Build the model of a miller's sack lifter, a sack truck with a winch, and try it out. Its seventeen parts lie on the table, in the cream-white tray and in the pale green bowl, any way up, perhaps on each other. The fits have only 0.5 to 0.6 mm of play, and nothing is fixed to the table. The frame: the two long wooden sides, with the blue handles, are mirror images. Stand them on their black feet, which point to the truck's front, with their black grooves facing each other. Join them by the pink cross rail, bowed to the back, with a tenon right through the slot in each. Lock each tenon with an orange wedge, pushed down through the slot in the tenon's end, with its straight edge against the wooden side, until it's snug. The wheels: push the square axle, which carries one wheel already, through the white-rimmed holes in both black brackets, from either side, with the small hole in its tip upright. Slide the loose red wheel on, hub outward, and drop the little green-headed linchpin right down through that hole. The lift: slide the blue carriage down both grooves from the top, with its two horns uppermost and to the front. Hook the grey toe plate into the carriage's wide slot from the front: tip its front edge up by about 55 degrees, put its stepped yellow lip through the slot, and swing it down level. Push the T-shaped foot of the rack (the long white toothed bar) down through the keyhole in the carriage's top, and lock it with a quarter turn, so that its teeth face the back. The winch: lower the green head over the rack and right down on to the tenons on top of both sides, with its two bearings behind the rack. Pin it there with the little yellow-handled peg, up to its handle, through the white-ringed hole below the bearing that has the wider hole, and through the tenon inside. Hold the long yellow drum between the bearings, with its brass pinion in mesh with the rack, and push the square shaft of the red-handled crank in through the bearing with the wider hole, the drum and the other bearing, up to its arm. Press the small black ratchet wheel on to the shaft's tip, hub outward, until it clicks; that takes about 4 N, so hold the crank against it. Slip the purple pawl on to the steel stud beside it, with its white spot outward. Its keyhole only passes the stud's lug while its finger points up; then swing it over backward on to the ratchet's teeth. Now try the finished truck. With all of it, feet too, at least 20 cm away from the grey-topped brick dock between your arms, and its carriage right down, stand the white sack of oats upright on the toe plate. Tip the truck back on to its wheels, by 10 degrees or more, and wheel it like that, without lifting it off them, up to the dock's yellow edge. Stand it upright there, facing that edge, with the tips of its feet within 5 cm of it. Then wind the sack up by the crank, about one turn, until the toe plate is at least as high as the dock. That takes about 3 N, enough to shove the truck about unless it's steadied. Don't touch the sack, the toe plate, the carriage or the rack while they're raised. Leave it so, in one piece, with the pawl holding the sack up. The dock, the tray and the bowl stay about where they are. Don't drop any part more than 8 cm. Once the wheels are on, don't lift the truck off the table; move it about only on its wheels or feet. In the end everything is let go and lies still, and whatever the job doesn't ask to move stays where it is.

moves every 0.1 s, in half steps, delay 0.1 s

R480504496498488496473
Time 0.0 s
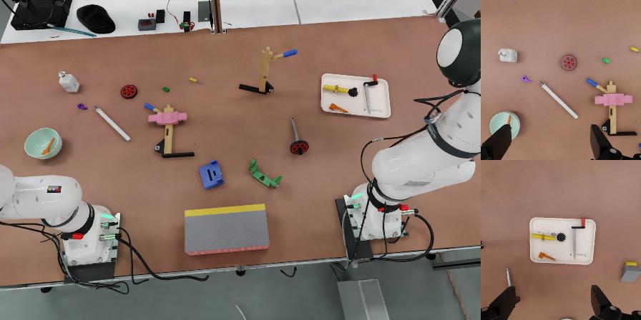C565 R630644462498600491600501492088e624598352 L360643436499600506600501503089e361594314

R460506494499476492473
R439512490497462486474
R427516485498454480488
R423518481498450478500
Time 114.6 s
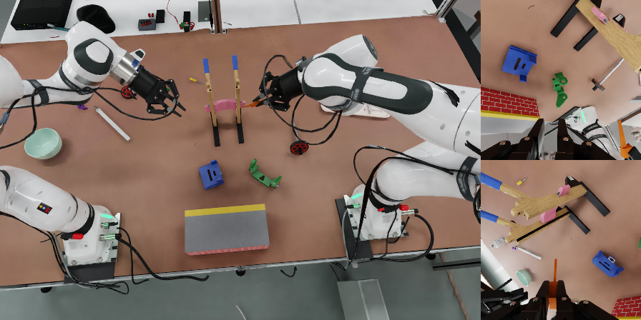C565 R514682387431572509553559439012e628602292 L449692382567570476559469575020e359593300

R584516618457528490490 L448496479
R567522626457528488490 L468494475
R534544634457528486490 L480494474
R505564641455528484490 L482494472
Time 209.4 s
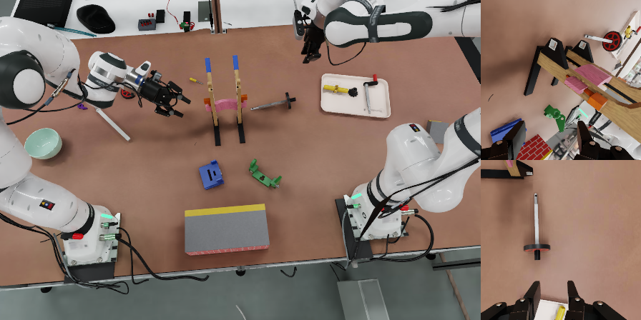C565 R560698448487598513489485598036e641600350 L447726409584548476554428543062e373606345

R522534496499498486500e390474450
R521558494495498486500e386480468
R520578496491500487500e385488484
R519596494487500489500e388496500
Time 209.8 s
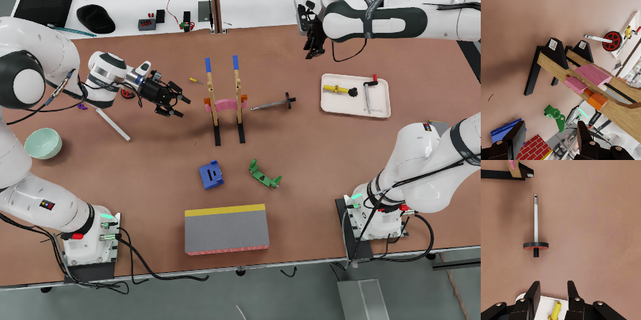C565 R561694448486598515487484598036e632596342 L447726409584548476554428543062e373606345

R517614491485500493500e394502517
R517626489480500494500e403508531
R515634487478500498500e414512544
R516638483476500500500e425516554
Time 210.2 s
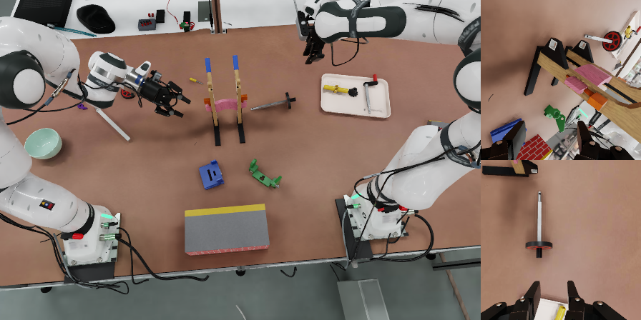C565 R562702448485598510486488598036e622595341 L447726409584548476554428543062e373606345

R512638481476502504500e435520558
R510634479475502506500e446522563
R510632475477504506500e458524567
R510626473477504508500e470524568
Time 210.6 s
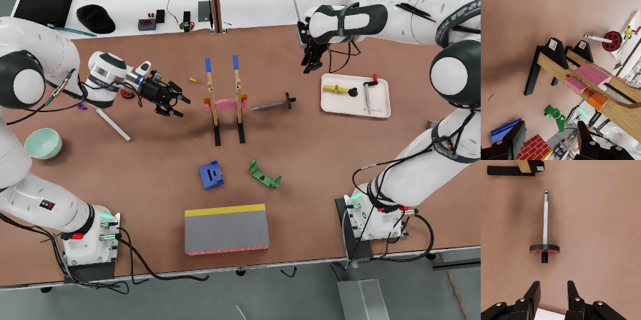C565 R562714447481598502485496599036e615597346 L447726409584548476554428543062e373606345

R507618470477504510500e480524566
R505610468477506512500e486524563
R501600468479506512500e491522559
R501590468481506510500e493520554
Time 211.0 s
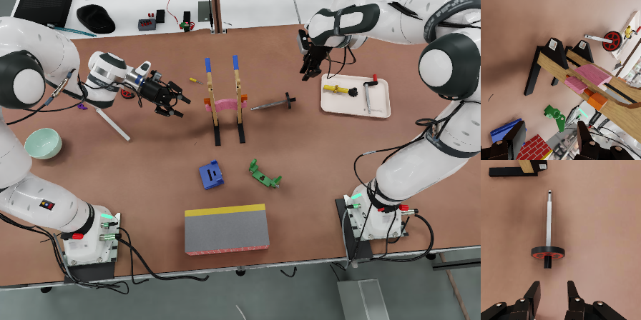C565 R563723446475597496487501599036e613599352 L447726409584548476554428543062e373606345

R499582470483504509500e496518548
R501572470486504505500e496516540
R501564472488502503500e495514534
R501560472488502501500
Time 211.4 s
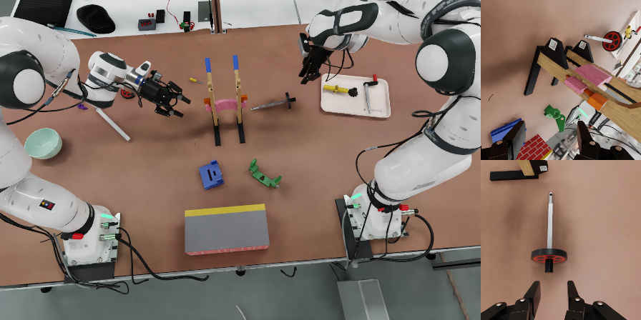C565 R562727446471595493487503599036e613600355 L447726409584548476554428543062e373606345

R502558472488502501500
R502556472488502501500
R502556472488502501500
R504552476490502501500
